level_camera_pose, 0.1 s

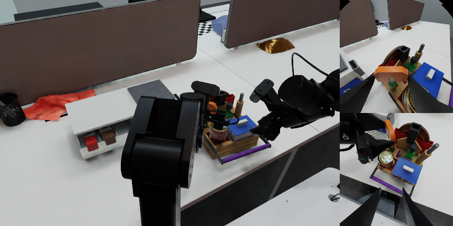R 251 480 502, -47 77 43, 67 0 74, 45. L 115 498 601, 36 34 87, 92 2 -38, 69. Camera 631, 0 65 76, 100 0 0
R563620375453577543567500574045 L529625400536534587592502462069

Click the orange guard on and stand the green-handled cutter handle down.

R563620375453577543567500574046 L529626400536535586592501461028
